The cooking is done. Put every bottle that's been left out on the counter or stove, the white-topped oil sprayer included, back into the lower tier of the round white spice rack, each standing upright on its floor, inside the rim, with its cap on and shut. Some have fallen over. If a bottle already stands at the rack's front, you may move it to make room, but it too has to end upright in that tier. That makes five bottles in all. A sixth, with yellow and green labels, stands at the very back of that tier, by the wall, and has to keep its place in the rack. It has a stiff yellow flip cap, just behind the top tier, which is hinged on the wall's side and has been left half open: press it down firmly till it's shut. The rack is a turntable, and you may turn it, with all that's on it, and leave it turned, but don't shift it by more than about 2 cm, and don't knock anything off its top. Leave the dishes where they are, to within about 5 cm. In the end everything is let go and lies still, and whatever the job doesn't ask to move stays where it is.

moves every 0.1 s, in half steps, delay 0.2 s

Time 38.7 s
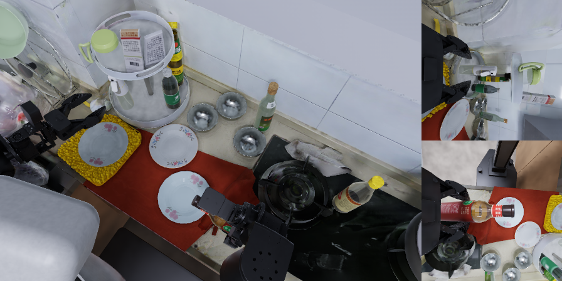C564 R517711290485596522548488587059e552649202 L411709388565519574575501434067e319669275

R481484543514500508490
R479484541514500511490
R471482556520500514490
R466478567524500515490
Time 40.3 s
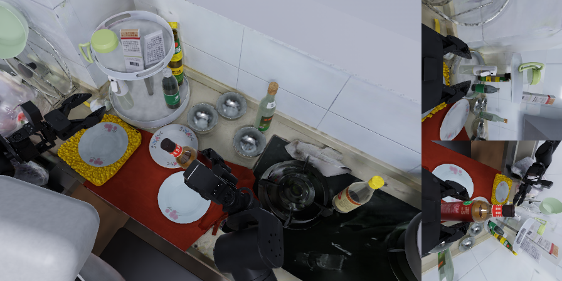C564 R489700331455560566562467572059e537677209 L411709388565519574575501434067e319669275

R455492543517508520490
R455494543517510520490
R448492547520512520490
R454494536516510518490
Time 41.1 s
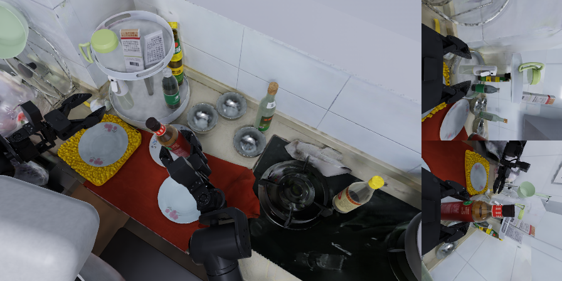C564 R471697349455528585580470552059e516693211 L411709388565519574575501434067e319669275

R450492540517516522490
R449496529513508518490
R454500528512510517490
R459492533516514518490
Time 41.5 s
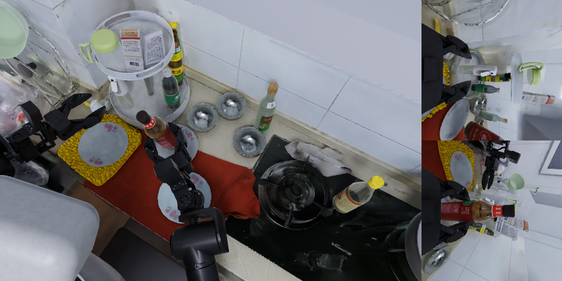C564 R462697356460513591588477542059e503699212 L411709388565519574575501434067e319669275

R448494528514510520490
R472500517507506510490e496500518
R478496514506504508490e510498521
R478488517510504507490
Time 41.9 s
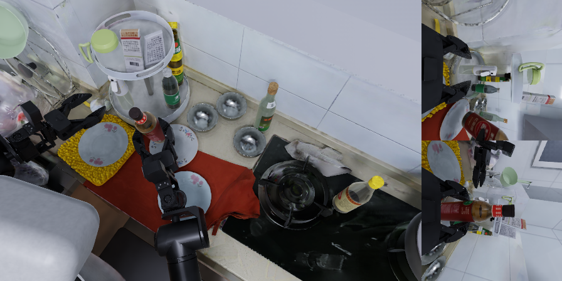C564 R454698362467501594593485533059e493701215 L411709388565519574575501434067e319669275

R472488517510504510490
R478492514507504507490
R483492512506504506490e513496521
R486490509506502506490e524494524
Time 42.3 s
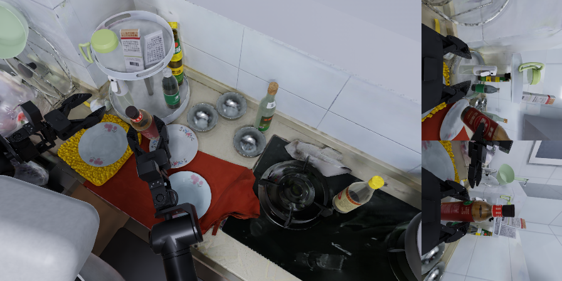C564 R450698365471495596595489528059e493701218 L411709388565519574575501434067e319669275

R486488509506500503490
R486488509506502503490
R486486509506502503490
R487486507507502504490e516494521
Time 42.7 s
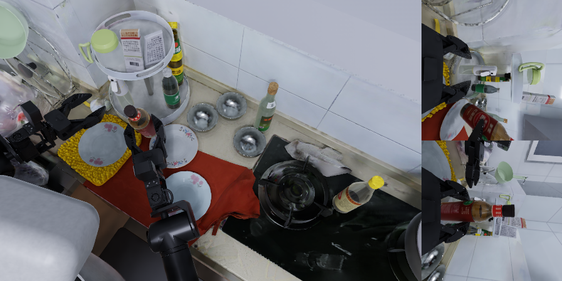C564 R449698366473492596596491526059e494700221 L411709388565519574575501434067e319669275

R492488506e520494520
R493490504
R496488501
R499486501
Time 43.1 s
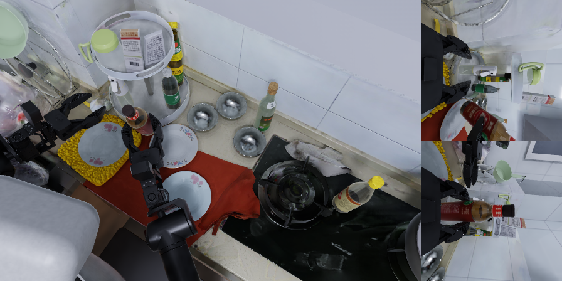C564 R447698367474490596597492525059e495700224 L411709388565519574575501434067e319669275

R499488501
R499488501
R499488501
R499488501
R499486501
R499490501
R499492501
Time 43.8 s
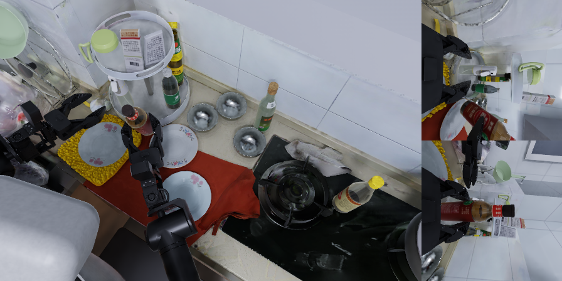C564 R447698367474489596597492525059e495700224 L411709388565519574575501434067e319669275

R499492501
R499492501
R499492501
R497492500
R499494499
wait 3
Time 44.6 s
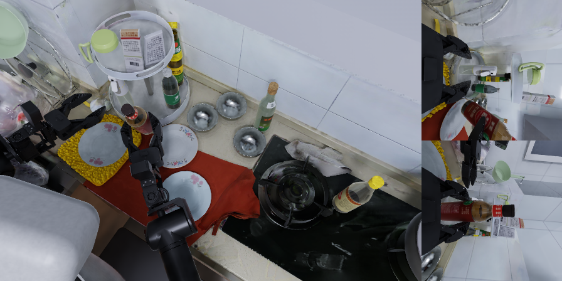C564 R447697367474489596597492525059e495700225 L411709388565519574575501434067e319669275

R495500528
R491504558
R492502557
R495502559e507480565
R495506568e507474576
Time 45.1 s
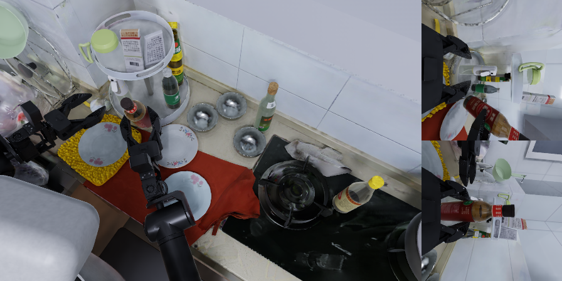C564 R445697375474488596597492525059e493698232 L411709388565519574575501434067e319669275

R491502558
R491516547499498499490
R494536544
R499556530494502500490e513468555
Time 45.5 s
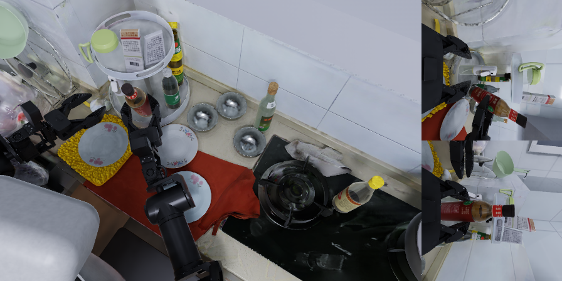C564 R444698385474488596597493525059e493695243 L411709388565519574575501434067e319669275

R500560514494500494490
R493542502496498496490
R499534507491500497490
R499530510487498499490
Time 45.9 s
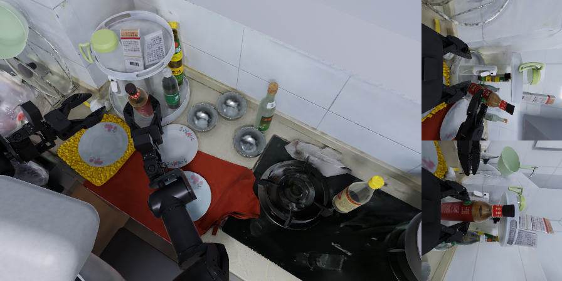C564 R444707389475491596597494525059e493690251 L411709388565519574575501434067e319669275

R502524510489500497490
R503512514482500499490
R500506520473500499490
R502498516482500499490
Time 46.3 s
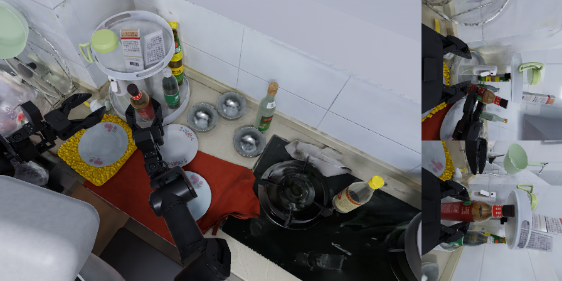C564 R443713391474502597597496526059e495688254 L411709388565519574575501434067e319669275

R503498514486500500490
R504508513484500499490e519478521
R504502513487500499490e519476524
R502502510491500497490
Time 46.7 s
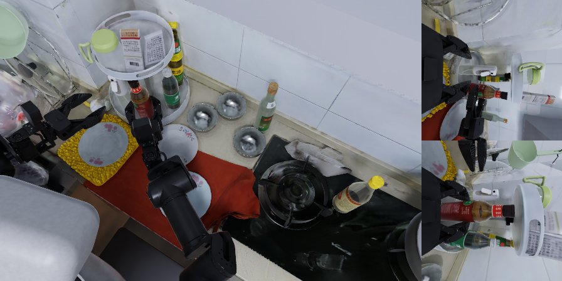C564 R443715394474514596597499526059e498686255 L411709388565519574575501434067e319669275

R500504506
R500508503
R504512501
R503512500
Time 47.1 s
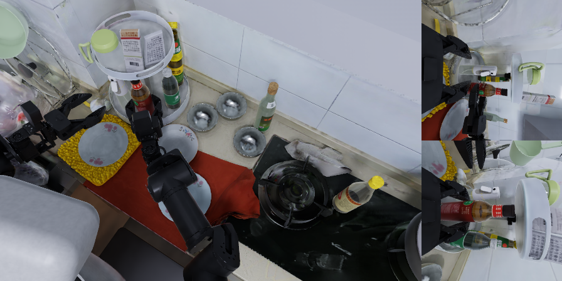C564 R443715395474519595597500526059e500684258 L411709388565519574575501434067e319669275

R501512499e506494506
R501512499e509492506
R504512499
R507512498
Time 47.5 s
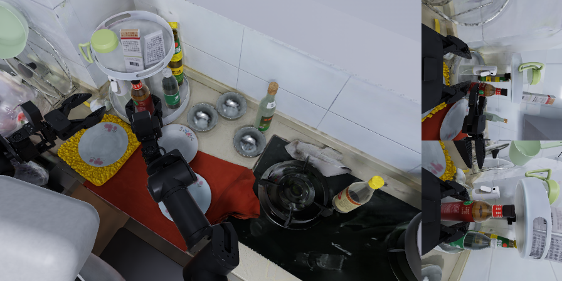C564 R443715395474518595597501526059e500683259 L411709388565519574575501434067e319669275

R507512498
R507512498
R507512498
R507510498
R506510500
R504510499
R504510499
R504510499
R504510499
R504510499
R503510500
R503508500
R503508500
R504508499
R504508499
R503506497499500499520
R504504496499500499520
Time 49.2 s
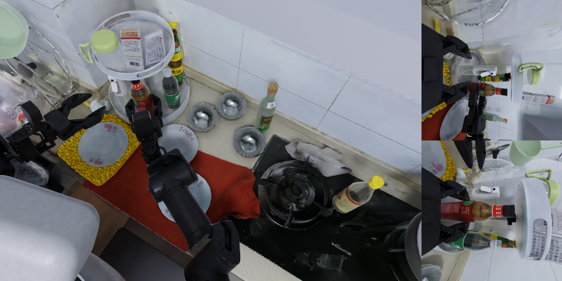C564 R443715395474518595596500526059e500683259 L411709388565519574575501434067e319669275

R503504494499500499518
R494490497501498501508
R497480475
R505472452
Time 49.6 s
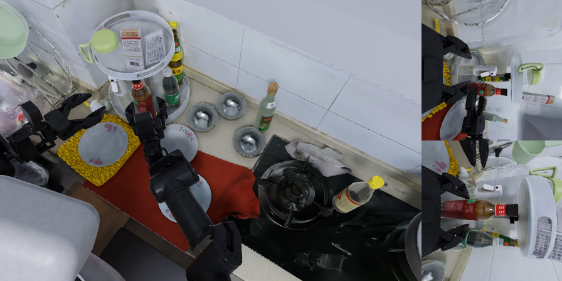C564 R445717395475520595597499526078e503683257 L411709388565519574575501434067e319669275

R508466440
R505466438
R506456433e559494460
R509448428e562490457
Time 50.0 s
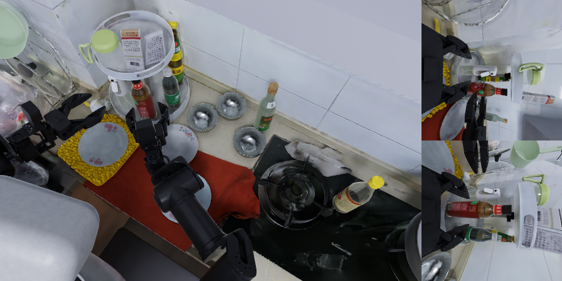C564 R448712384475520595597499526078e512683251 L411709388565519574575501434067e319669275

R510432426
R510426426
R502446455
R496472487
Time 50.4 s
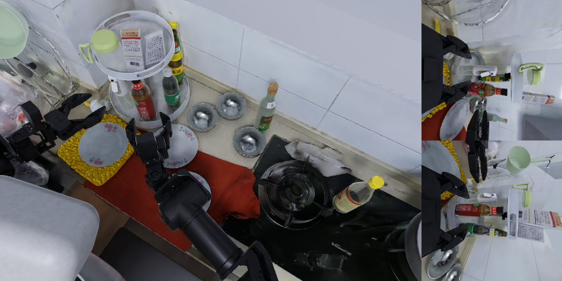C564 R451705371475521595597499526078e522682244 L411709388565519574575501434067e319669275

R494490500
R496490501
R496490501
R496490501
R496490501
R496490501
R494492500
R494494500
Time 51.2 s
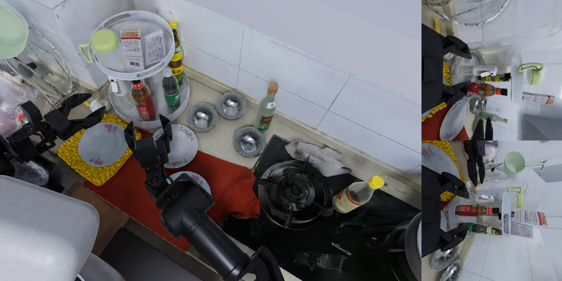C564 R452701368474520595596499526078e525680241 L411709388565519574575501434067e319669275

R497496500
hold
hold
hold
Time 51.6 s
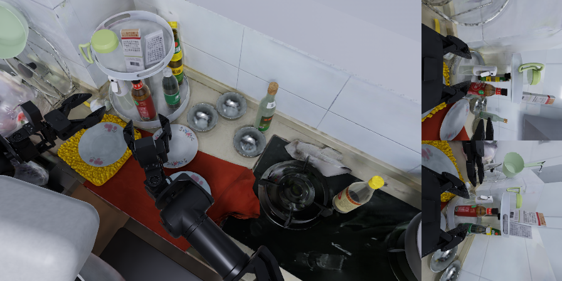C564 R451700368474519595596500527078e526680240 L411709388565519574575501434067e319670274

R521488487497498500494 L525502486496490501488
R542478474496496499494 L551504471494482503488
R560470472494496497500 L574500455494484500491
R538480481 L552500470496492499500
R538478481497498497494 L552498470494490500487
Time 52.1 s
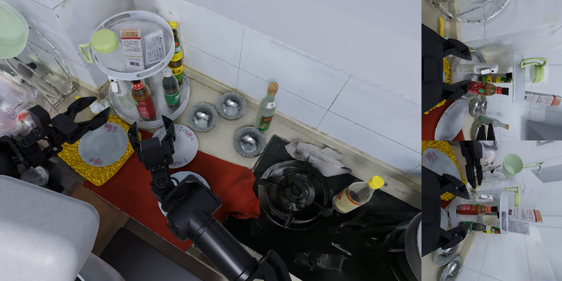C564 R456697364472522593596500529074e530677237 L416710385557522579581501441058e321672274

R543480473494496497494 L553502468494482503487
R560472472494496494500e538472458 L576498454494484500490
R538480484e519486471 L552500470496492499500
R538480481497498500494 L555498475496490499487
